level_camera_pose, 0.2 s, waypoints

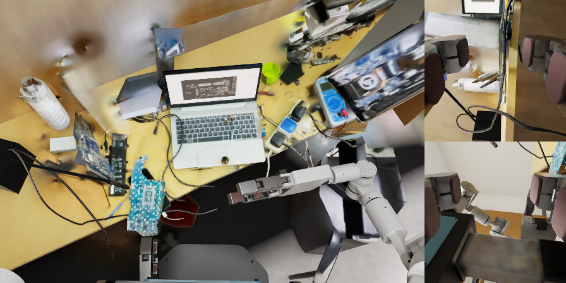R 70 1069 258, -96 -17 -23, -17 98 -5, 100. L -199 1214 139, -5 -6 100, 0 100 6, 82. Camera 1241, 0 93 37, 100 0 0
R517767315404483477483598495100 L450804285495494600500600506082

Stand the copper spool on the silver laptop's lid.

R517767315404482477483598495101 L450803284495494600500600506081
